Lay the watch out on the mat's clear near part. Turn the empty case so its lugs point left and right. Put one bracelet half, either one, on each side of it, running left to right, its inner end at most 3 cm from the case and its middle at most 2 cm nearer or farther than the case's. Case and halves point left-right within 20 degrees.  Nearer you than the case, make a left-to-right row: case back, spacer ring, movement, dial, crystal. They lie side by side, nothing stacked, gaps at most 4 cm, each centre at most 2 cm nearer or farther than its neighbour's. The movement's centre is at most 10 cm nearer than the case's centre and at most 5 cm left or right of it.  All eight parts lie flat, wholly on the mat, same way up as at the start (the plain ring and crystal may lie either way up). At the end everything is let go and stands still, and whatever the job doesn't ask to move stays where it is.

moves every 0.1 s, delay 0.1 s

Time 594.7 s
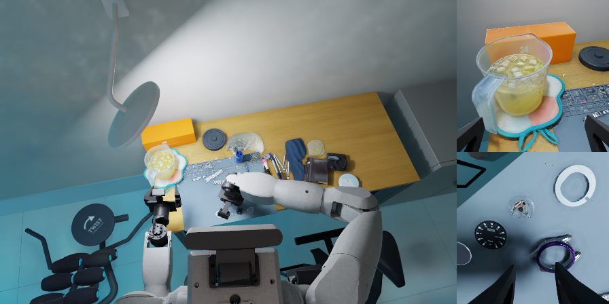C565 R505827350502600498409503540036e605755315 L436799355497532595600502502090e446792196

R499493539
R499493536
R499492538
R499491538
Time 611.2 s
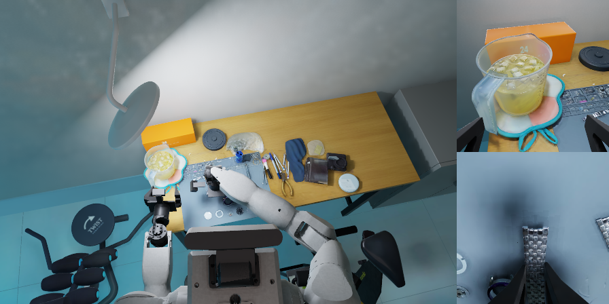C565 R486828355498600498493501600017e576785296 L436799355497532595600502502090e446792196

R484497478499497500500
R486499481498497499500
R489499484498497499500
R493501492499497500500
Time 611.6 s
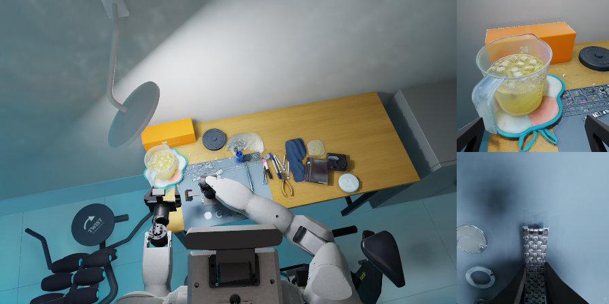C565 R481829348497600499488501599017e574787293 L436799355497532595600502502090e446792196

R496503497499497500500
R497503499
R498504500
R498504499
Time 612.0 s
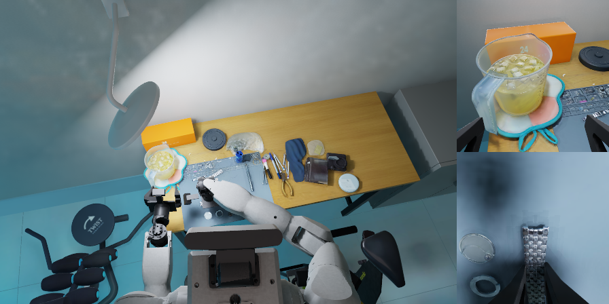C565 R480831346498600498484501599017e574787293 L436799355497532595600502502090e446792196

R498501498
R498502497
R498503498e494505492
R498501499e494505493
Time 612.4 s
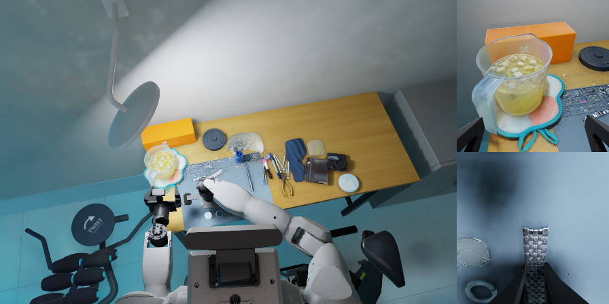C565 R480832347498600498484501599017e573787292 L436799355497532595600502502090e446792196

R497500496
R497499496
R498498498
R498498498
R498498498
R499498499
